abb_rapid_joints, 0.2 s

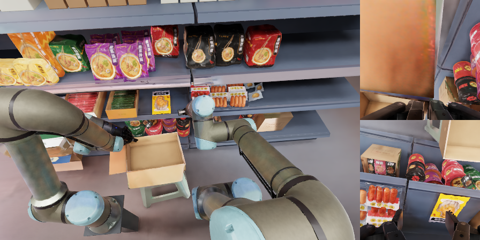R joints 94 -109 141 -157 -87 -4, 419 -131 211, 57 9 -82, -16 99 0, 64. L joints 81 -64 140 -174 -132 70, 396 191 -1, 0 -68 -74, 99 10 -9, 6. Camera -142 -49 945, 57 -3 -82, -8 -100 -1
T_ROB_R: MoveAbsJ [93.7,-108.9,140.7,-157.2,-87.4,-3.9], vmax, fine, tool0;
T_ROB_R: g_MoveTo 63.7;
T_ROB_L: MoveAbsJ [80.5,-64.0,139.5,-174.3,-132.4,70.2], vmax, fine, tool0;
T_ROB_L: g_MoveTo 5.7;

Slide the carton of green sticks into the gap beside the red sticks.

T_ROB_R: g_MoveTo 63.9;
T_ROB_L: MoveAbsJ [79.3,-59.0,140.4,-181.1,-132.2,68.6], vmax, fine, tool0;
T_ROB_L: g_MoveTo 0.0;
